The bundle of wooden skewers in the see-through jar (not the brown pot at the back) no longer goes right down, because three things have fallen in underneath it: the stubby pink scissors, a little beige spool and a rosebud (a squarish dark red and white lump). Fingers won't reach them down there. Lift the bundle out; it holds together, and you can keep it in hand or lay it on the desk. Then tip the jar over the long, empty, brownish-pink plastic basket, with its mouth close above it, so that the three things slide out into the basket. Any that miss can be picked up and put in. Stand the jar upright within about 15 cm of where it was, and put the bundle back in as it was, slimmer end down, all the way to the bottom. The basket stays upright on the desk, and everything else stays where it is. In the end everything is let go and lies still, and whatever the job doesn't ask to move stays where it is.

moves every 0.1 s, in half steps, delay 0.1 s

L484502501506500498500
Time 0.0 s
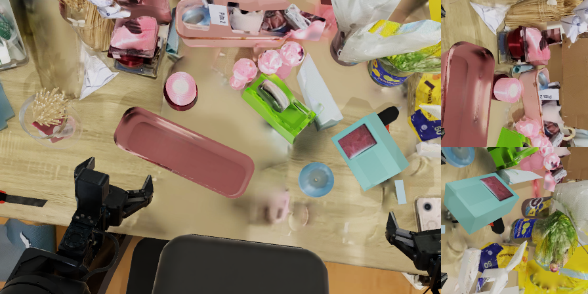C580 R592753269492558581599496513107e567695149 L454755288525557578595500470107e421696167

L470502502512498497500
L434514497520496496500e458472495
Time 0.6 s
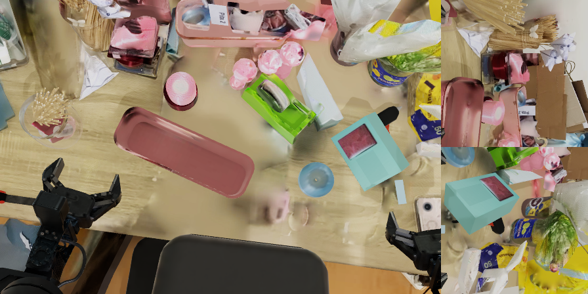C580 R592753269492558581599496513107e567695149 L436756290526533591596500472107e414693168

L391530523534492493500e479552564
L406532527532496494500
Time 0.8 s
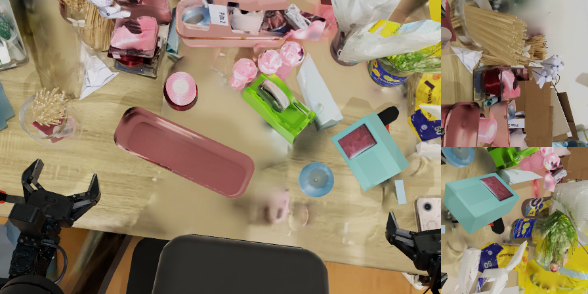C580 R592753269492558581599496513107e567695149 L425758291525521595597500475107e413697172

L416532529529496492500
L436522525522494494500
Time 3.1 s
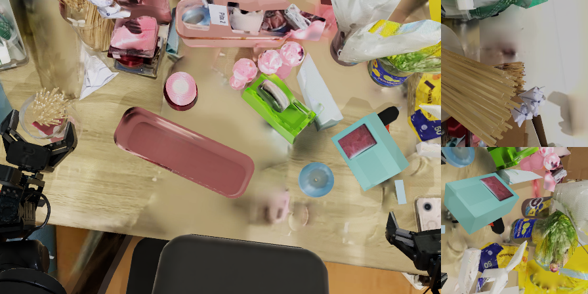C580 R592753269492558581599496513107e567695149 L413759318522500598598500478103e410712199

L502500502500500500470
L502500500500500500476
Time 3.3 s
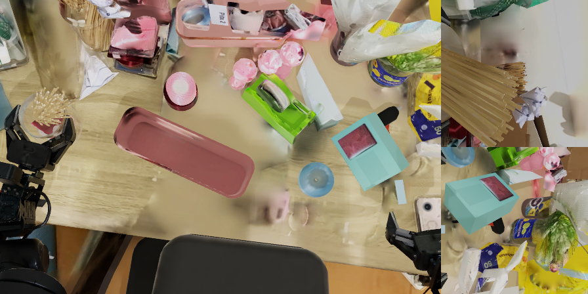C580 R592753269492558581599496513107e567695149 L413760318522500598598500478094e410712200

L502500500500500500476
L502500500500500500476
R484492503502496502500 L504488500
R468486506504492504500 L506474500
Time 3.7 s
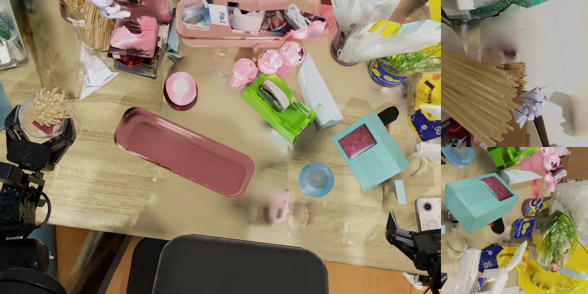C580 R592753269492558581599496513107e567695149 L413760318522500598598500478094e410712199

R433470513511482507500e535474487 L510444497
R407458517515474509500e547468486 L510422499
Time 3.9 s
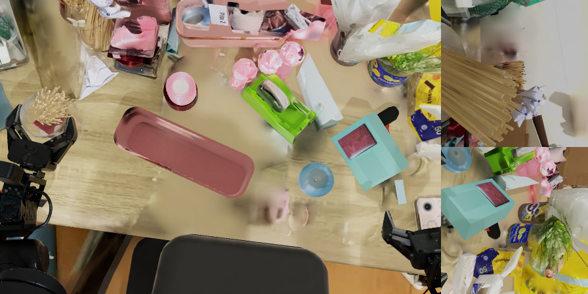C580 R588750270488555583599497516107e568694148 L414757318521501598598500479094e409711197

R387454517515468509500 L528414494502506500490
R379452520517468513500 L541416489502508500490
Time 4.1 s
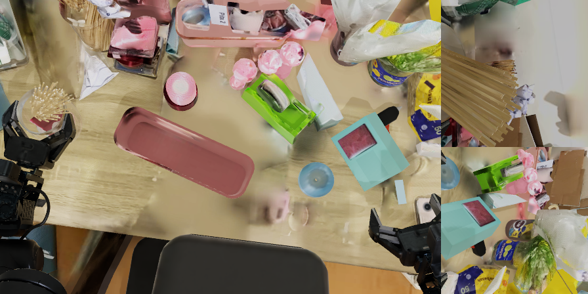C580 R578746272478550584597499526107e572691147 L416749318522501598598500478094e406707193

R377448522519466513500e533498509 L565424483502512500490
R379446524517466513500e539506517 L579432480502514500490
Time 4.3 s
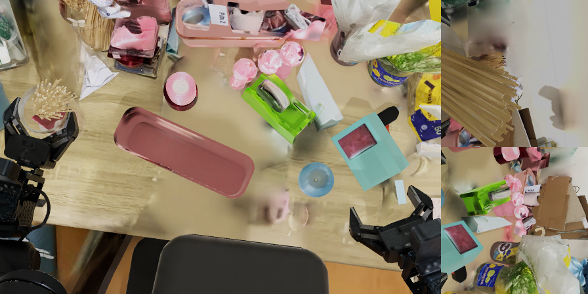C580 R566741274467543584593501536107e574691147 L420742317525501597597500475094e403704190

R379446524517466513500 L593450479502514500490
R380446526519468513500 L599464478502516500490
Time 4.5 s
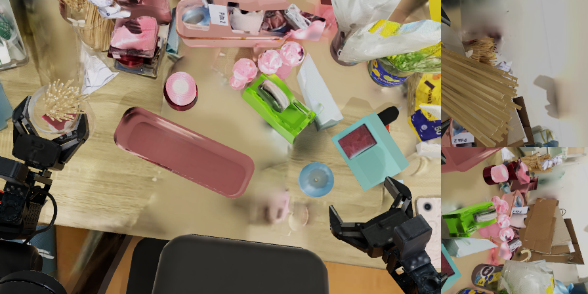C580 R555736277456537582588502547107e577692149 L429736315529501596596500471094e402701187

R380452526521468512500 L604482476500516498490
R380452526521468512500 L606492476500516498490
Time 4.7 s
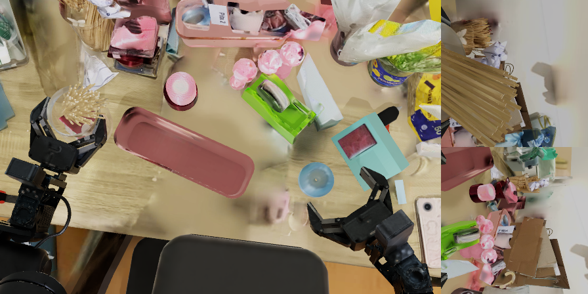C580 R543731279445529578582503557107e579695152 L438734313534501594594500466094e402701186

R382458525519468513500 L610498475502516498490e530518494
R382458525519468513500 L609494479502514498490e534522497
